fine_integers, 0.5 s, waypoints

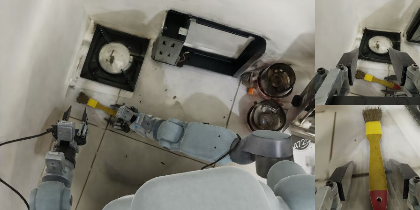R 378 175 9, 45 69 -57, 84 -55 0, 51. L 348 239 292, 84 -22 -50, -25 -97 0, 42. Camera 106 40 1459, 19 -3 -98, -15 -99 0
37835,17525,888,-21550,-11626,-11225,5139,34763,23915,29223,26012,-3326,14923,4228

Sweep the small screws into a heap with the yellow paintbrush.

37851,17576,893,-21637,-11663,-11158,4615,34747,23930,29203,26004,-3336,14931,4235
